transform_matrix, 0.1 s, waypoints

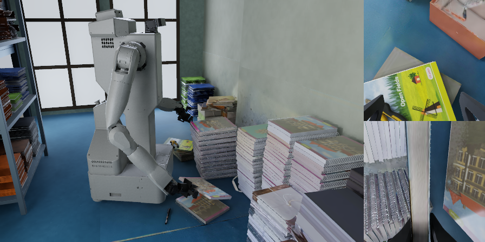R 385 -201 162, 67 64 -38, -27 -27 -93, 17. L 271 570 321, 31 53 -79, 86 -51 0, 84. Camera 447 -1693 1159, -9 93 -34, 99 10 0
right matrix: 0.695 -0.266 0.667 0.385 -0.719 -0.269 0.641 -0.201 0.008 -0.926 -0.378 0.162; gripper: 0.017
left matrix: 0.397 0.862 0.313 0.271 0.680 -0.506 0.531 0.570 0.617 0.002 -0.787 0.321; gripper: 0.084

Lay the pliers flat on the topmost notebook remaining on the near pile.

right matrix: 0.697 -0.261 0.668 0.386 -0.717 -0.260 0.647 -0.200 0.005 -0.930 -0.368 0.163; gripper: 0.000
left matrix: 0.212 0.959 0.191 0.244 0.803 -0.282 0.524 0.557 0.556 0.042 -0.830 0.272; gripper: 0.085
